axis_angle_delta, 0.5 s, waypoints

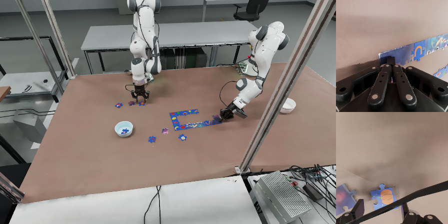R 319 -552 29, 0 0 -100, 18 98 0, 59. L 587 7 16, 1 -57 -82, 1 -82 57, 0. Camera 1492 -486 987, -73 9 -68, 12 99 0

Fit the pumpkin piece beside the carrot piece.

right position: -0.1 -0.1 -0.3; rotation: -0.03 -0.04 1.00 8.8; gripper: 5.9
left position: 0.1 0.0 -0.5; rotation: 0.60 0.79 0.11 0.2; gripper: 0.0
